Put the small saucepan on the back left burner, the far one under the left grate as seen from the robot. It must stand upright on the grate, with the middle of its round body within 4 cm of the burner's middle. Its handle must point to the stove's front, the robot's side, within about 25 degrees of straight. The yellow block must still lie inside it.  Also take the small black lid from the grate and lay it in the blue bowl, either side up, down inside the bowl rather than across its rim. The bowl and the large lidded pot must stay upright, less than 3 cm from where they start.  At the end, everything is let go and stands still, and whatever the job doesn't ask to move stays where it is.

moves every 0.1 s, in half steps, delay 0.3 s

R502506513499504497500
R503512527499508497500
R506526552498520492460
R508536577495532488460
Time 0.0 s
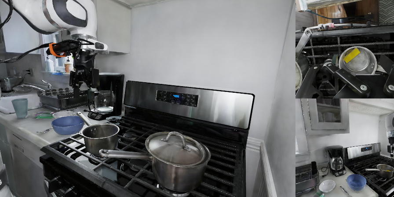C513 R443535388501598481419512558088e390436298

R509528568496528491460
R511530572494532490468
R517530573493536489478
R519532578493542484487
R520536581491544483500
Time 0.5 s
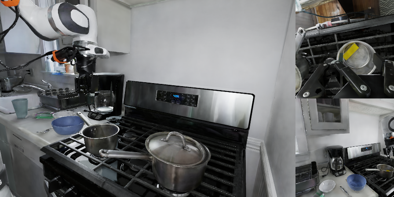C513 R442540396504598479429517568056e393433307

R519540583491546483500
R519544586491546483500
R519548586493546484500
R519550583495542485500
R516542572495534488500
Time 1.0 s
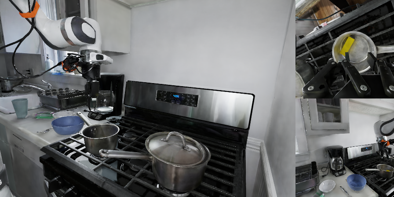C513 R444547408507596474451526583043e401431323

R515538562496524491500
R514532552497518494500
R513528545499514495500
R513522538499512495500
R511518532500510496500
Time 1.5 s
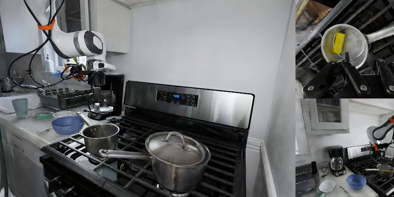C513 R445555418507595469470531590043e410432337

R509516528500506496500
R508514526
R507514523
R507514523
R507512520
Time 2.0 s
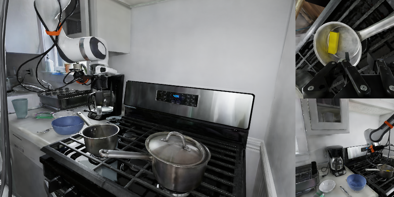C513 R446559422507595468475532591043e414434343

R506506517
R505502515
R506498513
R506498513
R506498510
